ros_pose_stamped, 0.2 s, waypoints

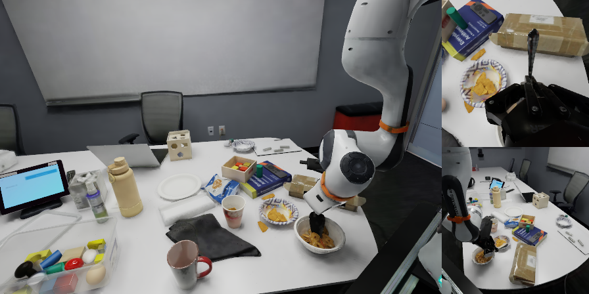R 349 -10 97, 44 -41 -80, -77 -63 -11, 7. Camera 18 590 630, 77 -48 -42, -56 -83 -7
pose: {position: {x: 0.3494, y: -0.0096, z: 0.0969}, orientation: {x: 0.849, y: -0.422, z: 0.305, w: 0.087}}
gripper: {position: 0.0065}

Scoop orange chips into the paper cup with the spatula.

pose: {position: {x: 0.3518, y: -0.0079, z: 0.0941}, orientation: {x: 0.853, y: -0.424, z: 0.293, w: 0.081}}
gripper: {position: 0.0003}
